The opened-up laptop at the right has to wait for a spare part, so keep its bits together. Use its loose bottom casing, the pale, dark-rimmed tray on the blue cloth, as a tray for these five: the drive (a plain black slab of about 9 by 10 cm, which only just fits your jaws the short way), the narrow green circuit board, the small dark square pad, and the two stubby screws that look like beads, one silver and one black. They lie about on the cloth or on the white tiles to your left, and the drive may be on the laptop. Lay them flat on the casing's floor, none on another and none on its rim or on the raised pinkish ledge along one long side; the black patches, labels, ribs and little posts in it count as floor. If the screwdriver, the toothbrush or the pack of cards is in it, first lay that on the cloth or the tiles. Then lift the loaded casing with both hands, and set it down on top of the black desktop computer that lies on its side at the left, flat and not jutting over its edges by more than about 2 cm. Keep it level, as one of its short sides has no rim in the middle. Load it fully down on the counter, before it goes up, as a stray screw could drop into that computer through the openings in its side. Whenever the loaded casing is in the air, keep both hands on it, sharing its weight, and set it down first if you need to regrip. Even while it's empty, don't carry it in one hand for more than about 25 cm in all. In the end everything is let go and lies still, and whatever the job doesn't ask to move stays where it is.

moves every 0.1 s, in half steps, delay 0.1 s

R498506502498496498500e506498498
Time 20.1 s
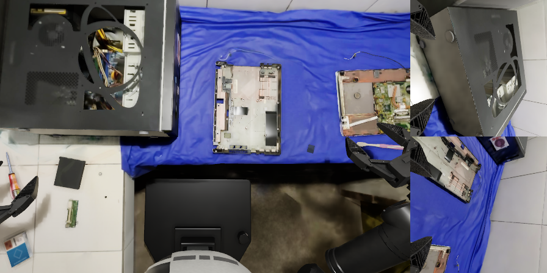C585 R608655269468559575592501538093e574647169 L391653247533556576592500460092e423636137

R491520510496484490500e526494495
R481544517491466480500e549484488
R473572515485454475500e571476482
R470594505481446473500e587464482
R467612488479440475500e593454483
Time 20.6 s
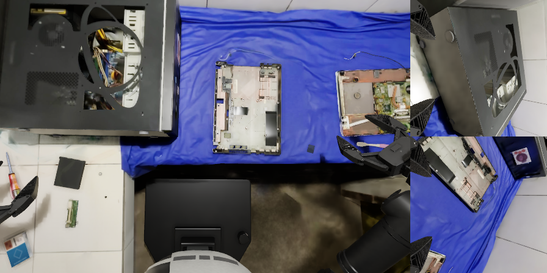C585 R604664273460568561579491561093e584644167 L391653247533556576592500460092e423636137

R474622463475440477500e593446485
R487624441473444481500e588442490
R500614426475450485500e578440492
R510598421477462489500e564446495
R515574429482472491500e546456496
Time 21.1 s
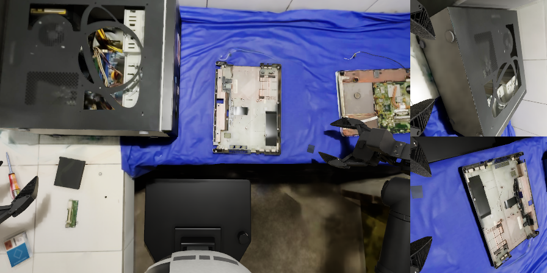C585 R600691263452584526539494592093e605631164 L391653247533556576592500460092e423636137

R512544451488484495500e528472499
R507520478494494498500e512488499
R502506492
hold
hold
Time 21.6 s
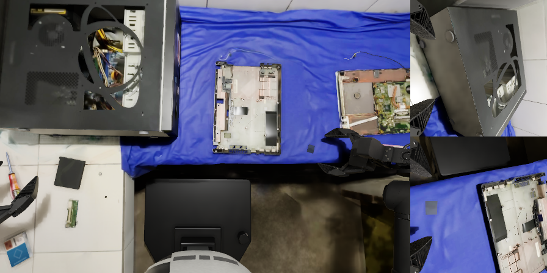C585 R602698255452587515529499596093e610626164 L391653247533556576592500460092e423636137

hold
R500512500500498500480
R500520502500498500480
R502524502498500500483
R502516502500500500492
R500514502500498500477
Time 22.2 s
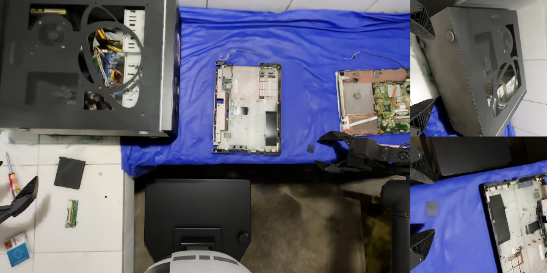C585 R602702255452587514528500596073e610626165 L391653247533556576592500460092e423636137

R500516504500498500478
R500518504500500500482
R500516504500500500493
R500514502
R500510502
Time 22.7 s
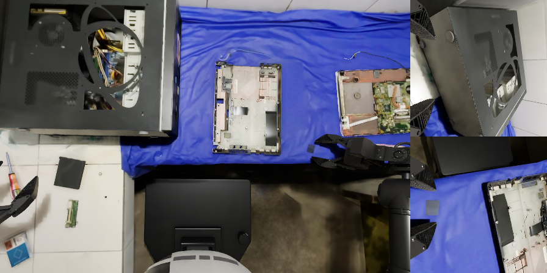C585 R602705255452587514527500596052e610627167 L391653247533556576592500460092e423636137

R500510502500500500492
R500510502500500500492
R500510502500500500494
R498510502
R498510502
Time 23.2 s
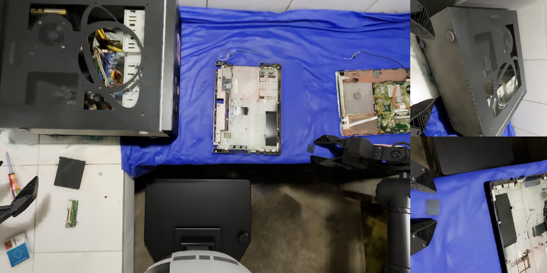C585 R602708255452587514527500596045e609627168 L391653247533556576592500460092e423636137

R500510502
R500510502
R500510502
R498510502
R500510502
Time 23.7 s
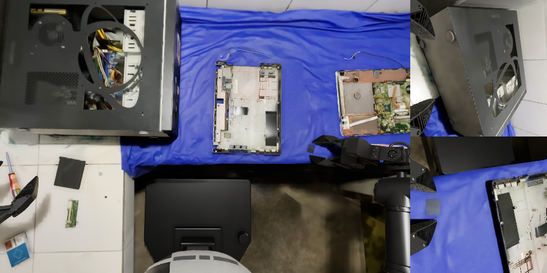C585 R602710255452587514527500596045e609628169 L391653247533556576592500460092e423636137

R498510502
R500508500
R498504500
hold
hold
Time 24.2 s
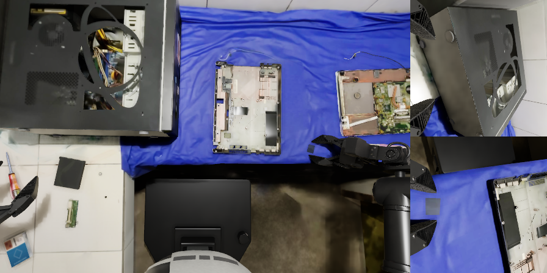C585 R602711256452587514527499596045e609628169 L391653247533556576592500460092e423636137

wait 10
R500500500
R500498500
R500498500500500500460
R500498500500498500460
R500500498500498500464
R500502498500500500473
R500502498500500500473
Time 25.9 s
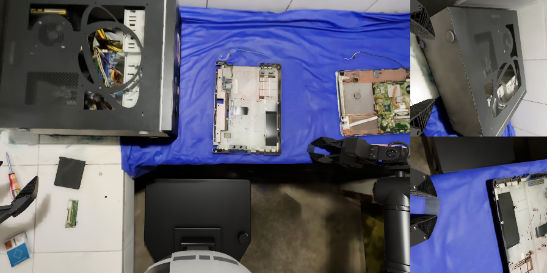C585 R602710256452586514526499596028e609628169 L391653247533556576592500460092e423636137

R500502498500500498473
R500490498
R502478498
R502468500
R502466502
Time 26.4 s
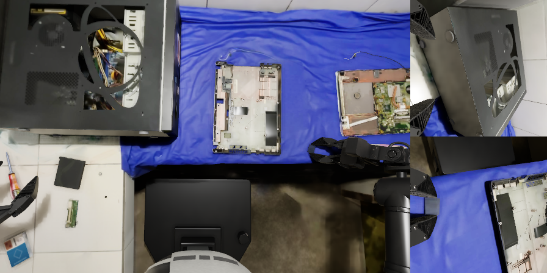C585 R602708256452587514526499596028e609627168 L391653247533556576592500460092e423636137

R502468500
R502468500
R502468500
R502466502
R502476502
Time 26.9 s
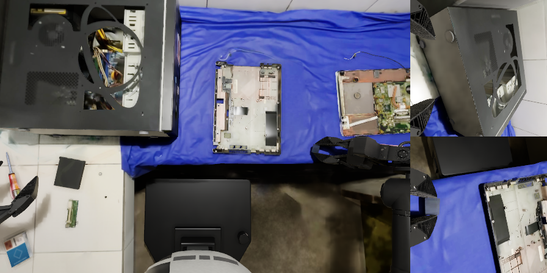C585 R602701255452587514527499596028e610626166 L391653247533556576592500460092e423636137

R502490502
hold
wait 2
R490500508500500502490e500502508
R460502534500502504490e495508524
R419504566500504504490e490514545
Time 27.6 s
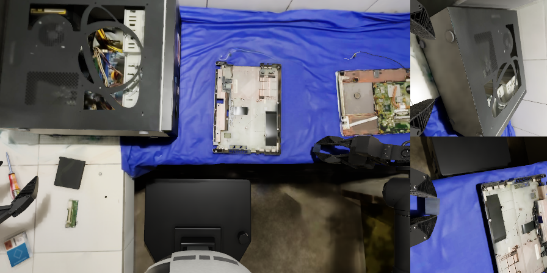C585 R600699258452586514528500596028e610626169 L391653247533556576592500460092e423636137

R384502590500502504490e485518563
R368498595502502504490e484516575
R368492589502500500490e484512575
R381490570502498498490e483506571
R406488553502498496490e487502557
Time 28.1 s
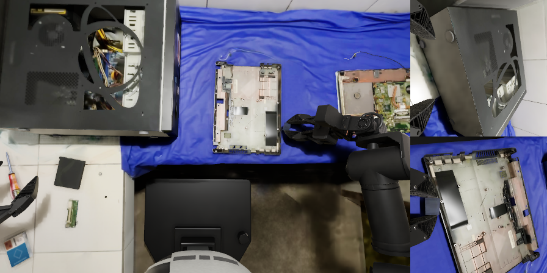C585 R574700276451586516532501595028e608629181 L391653247533556576592500460092e423636137

R441492531e492500536
R473494515e497500518
R492496506
hold
hold
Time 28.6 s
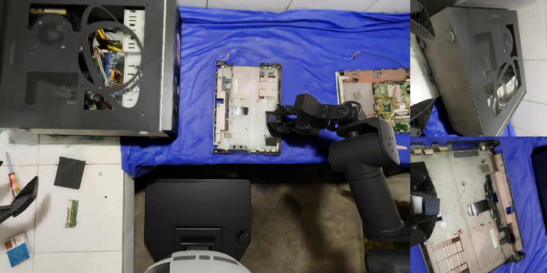C585 R564699282452587516531500595028e606629188 L391653247533556576592500460092e423636137

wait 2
R498512500
R498524500
R498532498
R500532498
R500532498
R500526500
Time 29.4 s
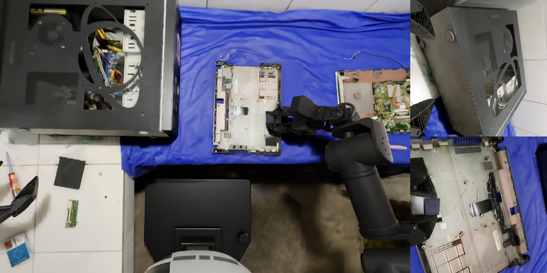C585 R564704282452586516531500595028e604630189 L391653247533556576592500460092e423636137

R500520500
R500510502
R502508500
R500504502502500498514
R500502500500500498510
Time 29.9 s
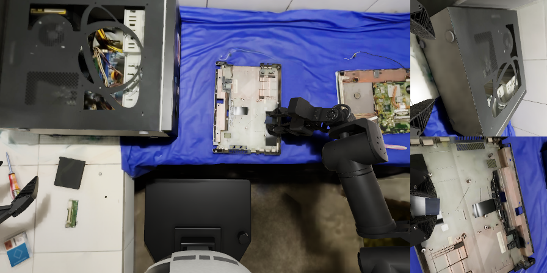C585 R564708282453587516531500595028e603631189 L391653247533556576592500460092e423636137

R498500498500498500508
hold
hold
hold
hold
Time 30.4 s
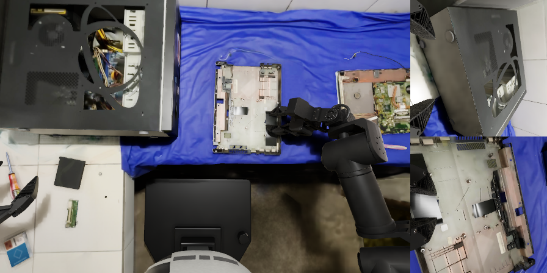C585 R563708282453587516531499595036e603631189 L391653247533556576592500460092e423636137

R502490500
R502478500
R500470502
R500470500
R500470500
R500470500
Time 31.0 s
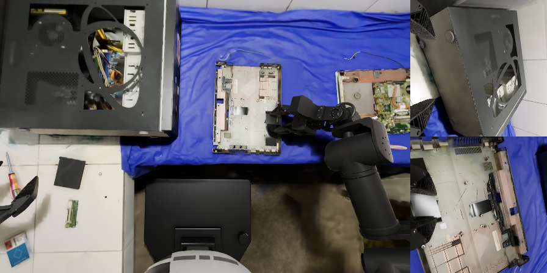C585 R564703282453587516531500595036e605630189 L391653247533556576592500460092e423636137

R500468500
R500468500
R500478500
R500490500
hold
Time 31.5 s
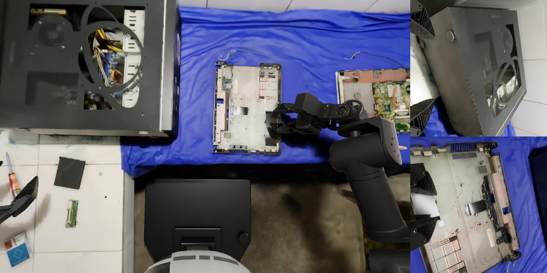C585 R563696282453587516530499595036e607628188 L391653247533556576592500460092e423636137

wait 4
Re500500498
R498502502502504504500e504498494
R496506502506506506500e507496486
R494510502508508508500e511494479
R492510504511512511500e513492475
R494510506513516513500e517490471
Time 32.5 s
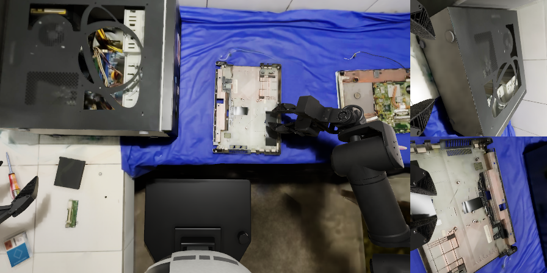C585 R562697283449583523536496593036e608627185 L391653247533556576592500460092e423636137

R500508506513518515500e518486467
R504504506513522515500e518484465
R515502511513530515500e520482465
R519498511513534517500e522478463
R531496511511538517500e522476465
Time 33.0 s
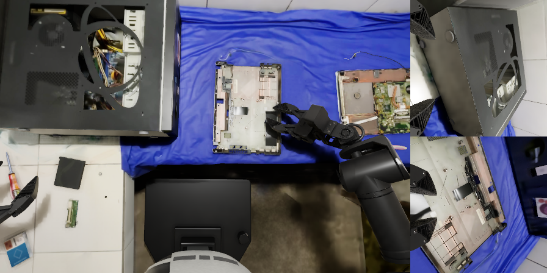C585 R563697287445571545556492582036e613624177 L391653247533556576592500460092e423636137

R545498510509542516500e520474467
R555498509507544512500e520474469
R564502505504546510500e519472473
R572502502502546510500e519472475
R580510494498544508500e517472479
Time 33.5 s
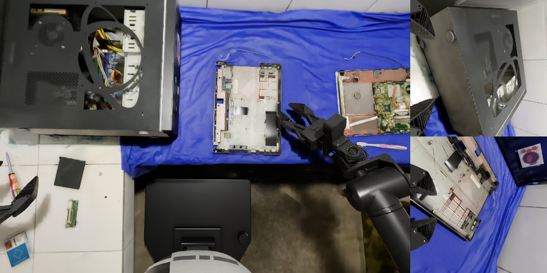C585 R576695291460560569585495553036e618617170 L391653247533556576592500460092e423636137

R584512490496544504500e515474481
R581514486496540502500e513476483
R569512485496534502500e511480487
R559512483496530500500e508484492
R545510486496522498500e506488494
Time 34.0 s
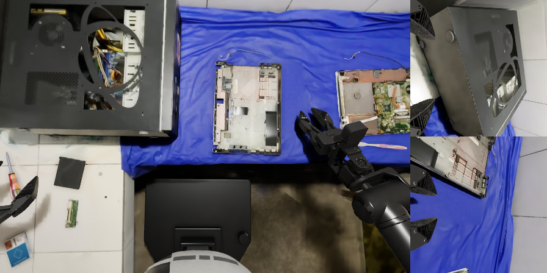C585 R597698288487561578599500517036e621611166 L391653247533556576592500460092e423636137

R523506489498512500500e504492496
R510502496e502496498
hold
hold
hold
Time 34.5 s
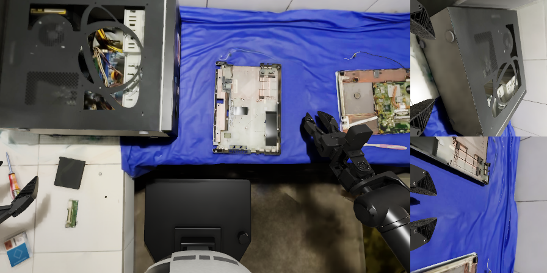C585 R600698287491561578599500512036e622610165 L391653247533556576592500460092e422636137

hold
L502510502500502502500e496496496
L512536507496510504500e487488487
L527574511492518508500e473474477
L546608506490524508500e464462468
L566634489490528506500e460452460
L581646468488528503500e458446462
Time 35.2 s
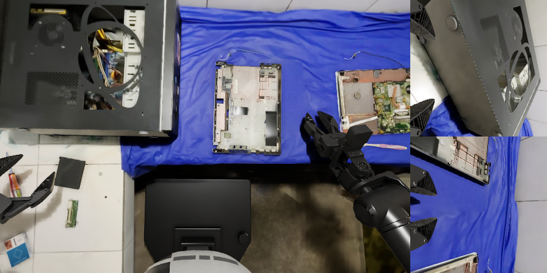C585 R600698287491561578599500512036e622610165 L396668250538560570586506449092e418631133

L587644444488524499500e458446466
L587626430490520494500e465448472
L571600428490516494500e471458479
L545562448492510496500e481474489
L521526475496504498500e492488494
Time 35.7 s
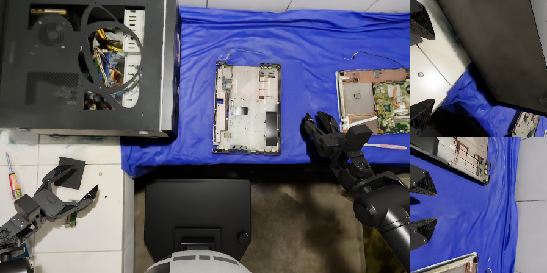C585 R600698287491561578599500512036e622610165 L414696238549564559576502435092e409620125

L506508492
hold
hold
hold
hold
L500510500500500498481
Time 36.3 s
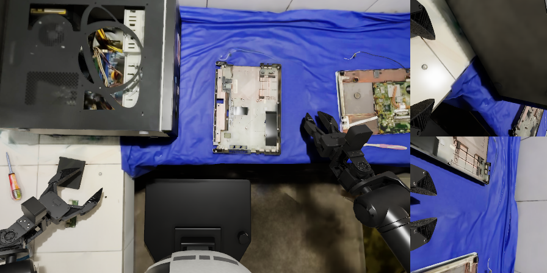C585 R600698287491561578599500512036e622610165 L416698236550565558575501434092e408618125

L498518500500500498481
L498514502500500500484
L498512502500500500472
L498514502500500500479
L498518502500500500484
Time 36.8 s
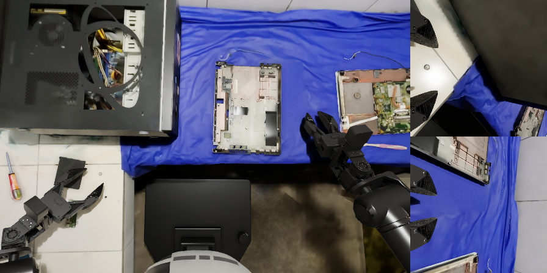C585 R600698287491561578599500512036e622610165 L415701236550564558575500434065e408620126

L498516502500500500473
L498514502500500500478
L498512502500500500483
L498510504500500500494
L498506502
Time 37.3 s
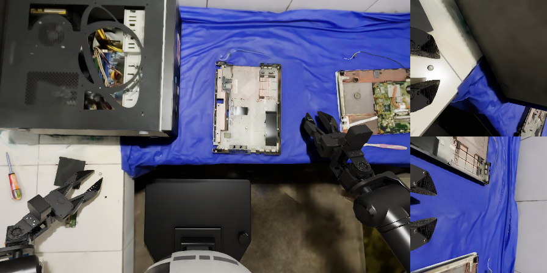C585 R600698287491561578599500512036e622610165 L415705236551564557575499434034e408621128

L500506502500500502494
L500508502500500502494
L500508502500500500495
L500508502
L500508502
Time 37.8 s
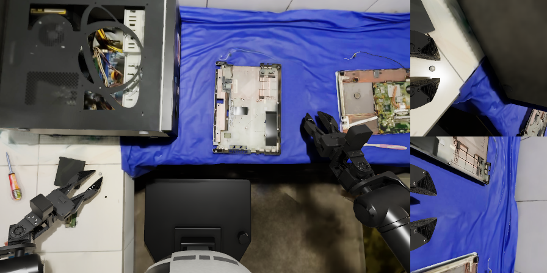C585 R600698287491561578599500511036e622610165 L415707236550565557575500434028e408622128

L500508502
L498508502
L500508502
L500508502
L500508502
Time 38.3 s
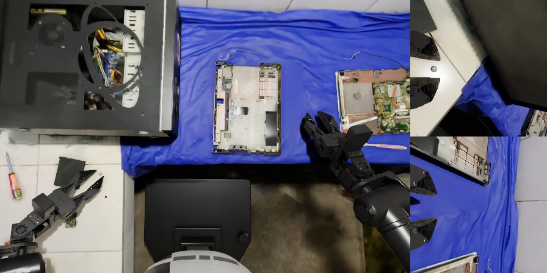C585 R600698287491561578599500511036e622610165 L415709236550565557575500434028e408623129

L498508502
L500506502
hold
hold
hold
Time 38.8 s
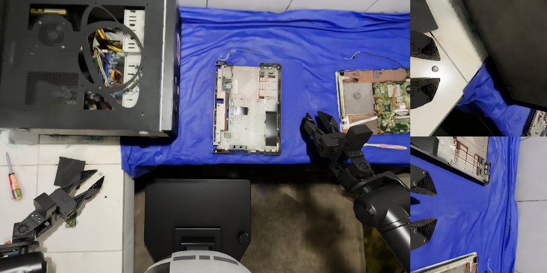C585 R600698287491561578599500511036e622610165 L415710236550565557575500434028e408623130

hold
L500502500
L500504500
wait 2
L498504498
L498504498
L498504496
L500504496
L500504496
L498502496
L500504496
L500504496
L498504496
L498502496
L500504496
L500502496
L500500496
L500500496500500500472
L498500498500500500472
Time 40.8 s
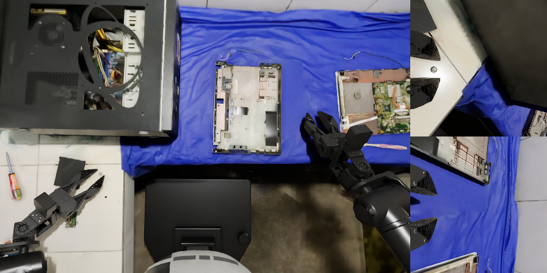C585 R600698287491561578599500511036e622610165 L415710237550564558575500434024e408624130

L498502498500500500480
L498502498498500500490
L498502498498500500490
L498502498498500500490
L498490498
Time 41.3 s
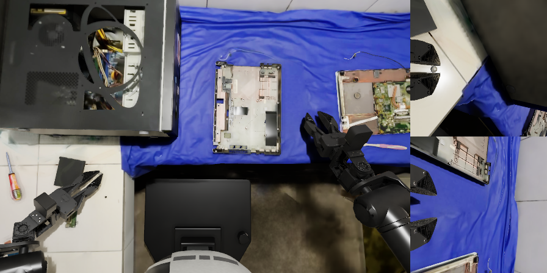C585 R600698287491561578599500511036e622610165 L415710237551564558575500434010e408623130

L498478498
L498466500
L500464500
L500466500
L500466500
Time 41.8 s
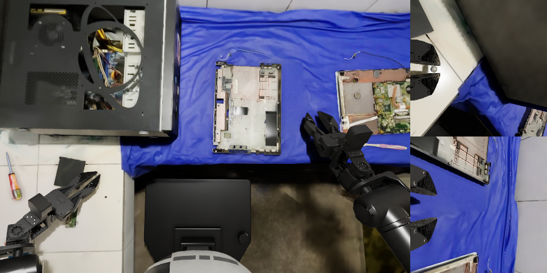C585 R600698287491561578599500511036e622610165 L415705236550565557575500434010e408621128

L498466502
L498466500
L498476500
L500488500
L500496500
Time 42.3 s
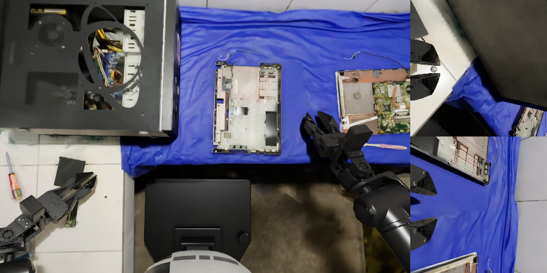C585 R600698287491561578599500511036e622610165 L415699236550565557575500434010e407619126

hold
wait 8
L510498509502498498490e502504502
L540496536504492490490e504516510
L581492568503484478490e509530522
L625486590503482470490e512544533
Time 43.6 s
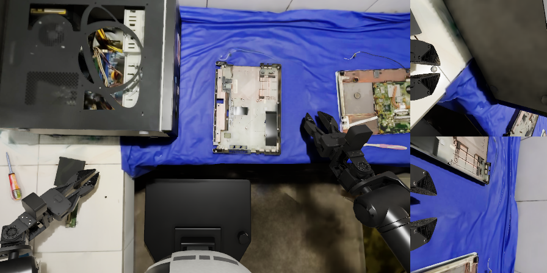C585 R600698287491561578599500511036e622610165 L419698241550562560578497438010e408621127

L661480592498482464490e516550543
L690476581492486462490e518554549
L707470560488494465490e519554555
L712462534484504469490e519550557
L700460504483510475490e519542553
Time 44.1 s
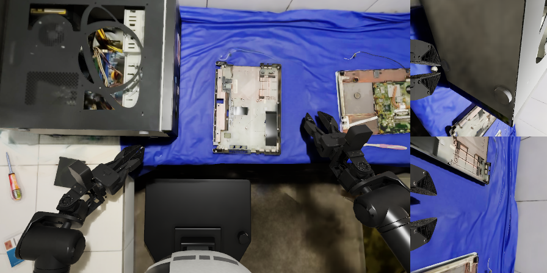C585 R600698287491561578599500511036e622610165 L460694259558551564582469451010e412632138

L673458485485514483490e516534547
L635464475489514489490e512524537
L583474482494510494490e507514524
L536490490498506498490e503506512
L508496500
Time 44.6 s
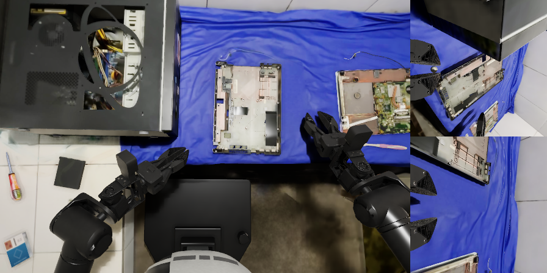C585 R600698287491561578599500511036e622610165 L492686256569550552573454449010e415639147

hold
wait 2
L508500504e502504504
L525500511500502496490e507510518
L549502520500504492490e514520533
L575500528502506490490e521528551
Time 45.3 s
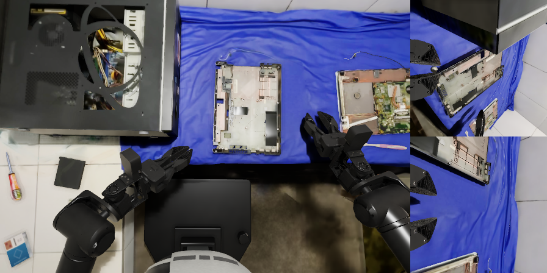C585 R600698287491561578599500511036e622610165 L496686257570549552571453448010e416640150

L602496533504510490490e527532569
L624494534504514490490e532534587
L638492533504518490490e537530602
L648490529504522494490e540524614
L649492523506526498490e542514624
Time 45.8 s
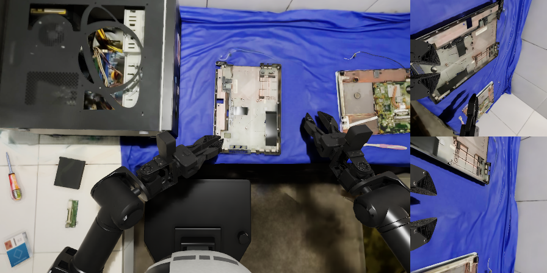C585 R600698287491561578599500511036e622610165 L523685265579542545561449440010e423647169

L647496517508528504490e542504630
L633508511511528511490e542490630
L617516512515526517490e542478630
L593526517517524523490e540466624
L567538525519522529490e540456618
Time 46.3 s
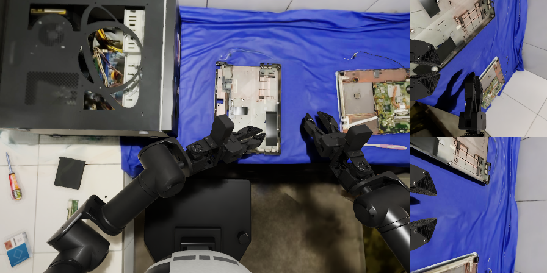C585 R600698287491561578599500511036e622610165 L555686269584545530550459424010e433646200

L542540540524520531490e535450608
L519542553526516531490e531446595
L497538564524510531490e528446581
L485532567523506529490e523448567
L481520565521504525490e519454553
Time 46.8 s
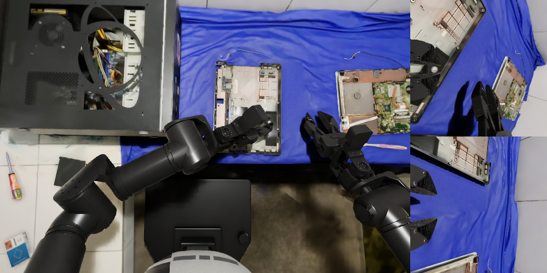C585 R600698287491561578599500511036e622610165 L562696281575560530546486412010e441634223

L481514553515502519490e514464537
L486508535509500512490e509478522
L493506514504500504490e502492508
hold
hold
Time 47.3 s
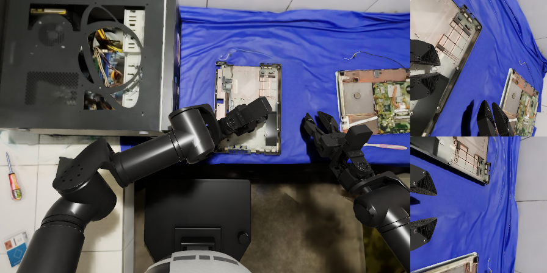C585 R600698287491561578599500511036e622610165 L559698290568564535546500411010e444628231

hold
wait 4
L498512502
L496522502
L496532500
L498532498500498502490
